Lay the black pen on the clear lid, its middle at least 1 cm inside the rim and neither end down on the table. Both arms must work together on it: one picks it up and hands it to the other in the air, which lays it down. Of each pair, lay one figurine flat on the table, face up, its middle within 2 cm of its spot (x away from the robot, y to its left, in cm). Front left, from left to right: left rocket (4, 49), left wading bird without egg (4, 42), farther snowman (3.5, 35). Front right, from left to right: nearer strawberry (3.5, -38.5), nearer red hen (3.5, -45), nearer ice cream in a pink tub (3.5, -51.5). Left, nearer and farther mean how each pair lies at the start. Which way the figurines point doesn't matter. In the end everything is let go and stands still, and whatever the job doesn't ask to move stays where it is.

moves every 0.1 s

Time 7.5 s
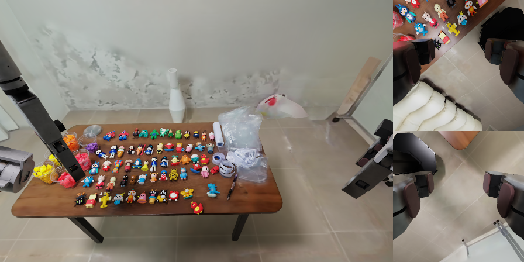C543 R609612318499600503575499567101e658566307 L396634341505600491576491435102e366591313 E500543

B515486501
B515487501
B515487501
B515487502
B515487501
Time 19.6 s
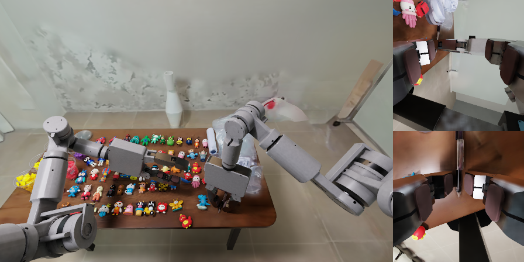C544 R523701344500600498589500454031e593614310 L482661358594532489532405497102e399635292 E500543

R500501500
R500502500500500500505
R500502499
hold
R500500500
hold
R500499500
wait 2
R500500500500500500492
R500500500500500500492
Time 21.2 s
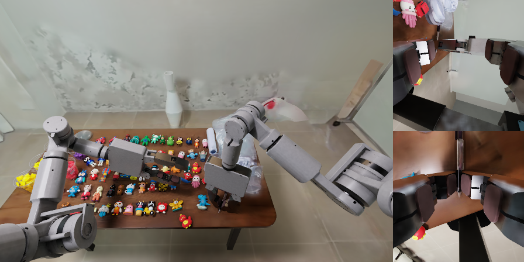C544 R523701345499600498589500455022e594614310 L482661358594532489532405497102e399635292 E500543

R500501500
hold
hold
R500501500
hold
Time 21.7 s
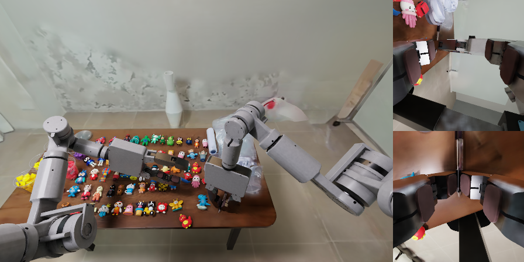C544 R523701344500600498589500455022e594614310 L482661358594532489532405497102e399635292 E500543

hold
R500501500
hold
hold
R500501500
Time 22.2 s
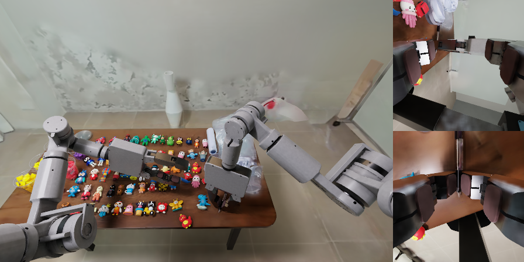C544 R523702344499600498589500455022e594614310 L482661358594532489532405497102e399635292 E500543

hold
R500501500
hold
R500501500
R500500500
hold
R500500500
R501499500
R500498500
hold
R500500500500500500495
R500500499500500500495
hold
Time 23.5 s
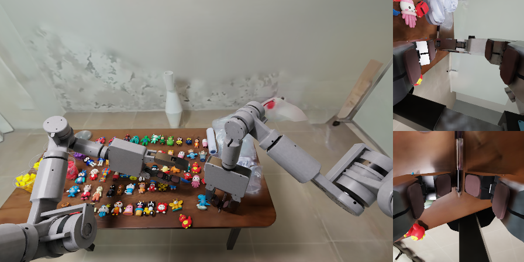C544 R523702344499600498589500455016e594614310 L482661358594532489532405497102e399635292 E500543

hold
hold
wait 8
R500498500
R501496500
R500491501
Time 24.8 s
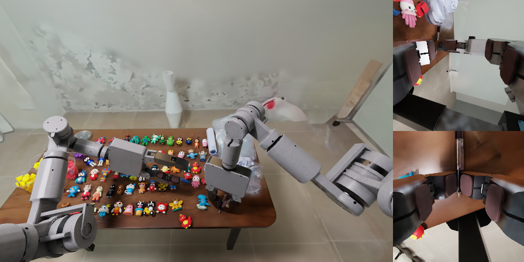C544 R524701344500600498589499455016e594614310 L482661358594532489532405497102e399635292 E500543

R500487501
R500482500
R500478500
R501477501501495500500
R502478501501490500500
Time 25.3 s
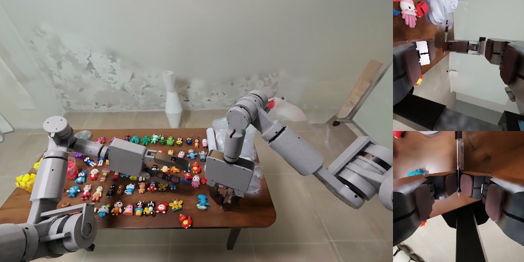C544 R524691344500600498591499459016e593610313 L482661358594532489532405497102e399635292 E500543

R503479500501489500500
R503479500501489500500
R504479500501489500500
R504479500501489500500
R503479501501489500500
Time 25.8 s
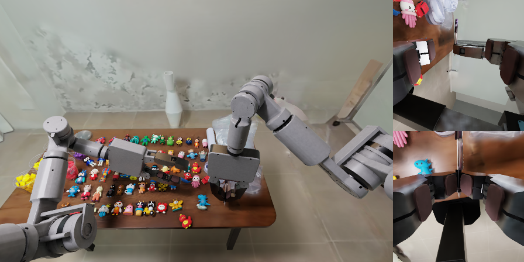C544 R526679343500600499598500480016e595604316 L482661358594532489532405497102e399635292 E500543

R503479500501489500500
R502488500501494500500
R501497501
hold
hold
L506502499
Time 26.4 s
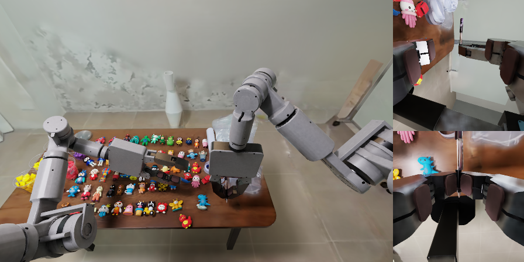C544 R526675343500600500599500488016e595601317 L483661358594532489532405497102e399635292 E500543

L512504499
L514504498
L513503498e498504496
L513503498e494504496
L513505497
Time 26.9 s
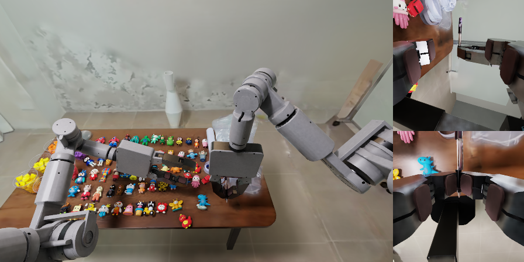C544 R526675343500600500599500488016e595601317 L490663358594531489531405496102e400637290 E500543

L513505498
L508502499
L508502499e494502498
L512504499e493503497
L512506497
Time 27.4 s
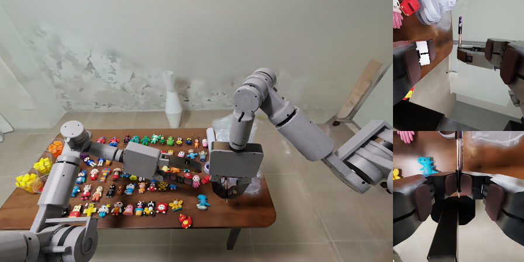C544 R526675343500600500599500488016e595601317 L495665357594532489531405496102e400638288 E500543

L513505497
L514504498
L514504498e495502498
L513504498e492502498
L507504497
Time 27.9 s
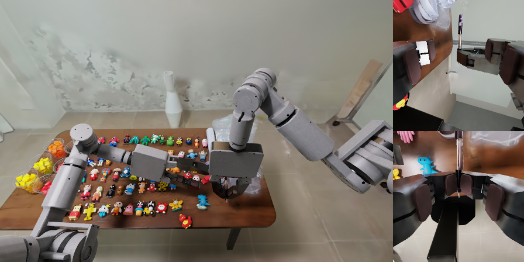C544 R526675343500600500599500488016e595601317 L502667356594531489531405496102e400639287 E500543

L508502498
L512503498
L513504498e495501500
L513504498e492501500
L512506497
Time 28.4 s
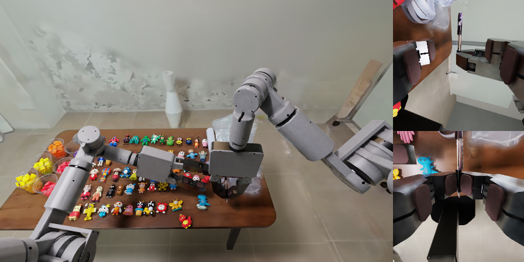C544 R526675343500600500599500488016e595601317 L508668356594532490531405496102e399640286 E500543

L513504498
L513504498
L508502498e492500501
L509502498e490500502
L511506497
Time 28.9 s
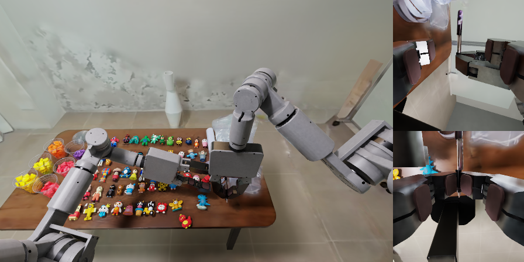C544 R526675343500600500599500488016e595601317 L514670355594532490531405496102e399640286 E500543

L513505498
L513504498
L513504498e497499502
L513504498e494499503
L513505497
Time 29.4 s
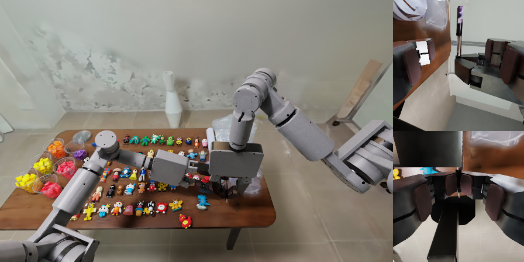C544 R526675343500600500599500488016e595601317 L521672354594532490531405496102e399640286 E500543

L508502498
L508502498500500500480
L511504499500500500480e496498504
L512504498e495497505
L510505497
